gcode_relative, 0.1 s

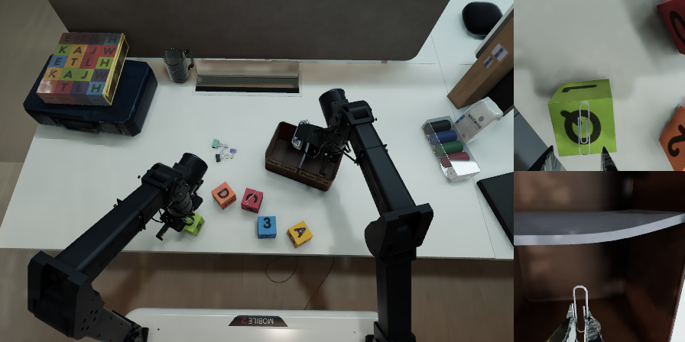R 483 -177 103, 16 4 -99, 93 -35 14, 8. L 296 196 92, 4 10 -99, 87 -50 -2, 27. Camera 55 -1 895, 42 2 -91, 3 -100 0

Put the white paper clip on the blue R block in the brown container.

T1 G91 G1 X-0.4 Y-0.3 Z-8.6 A-0.1 B1.0 C-0.8 S0.0
T2 G91 G1 X0.0 Y0.0 Z0.0 A0.0 B0.0 C0.0 S26.0
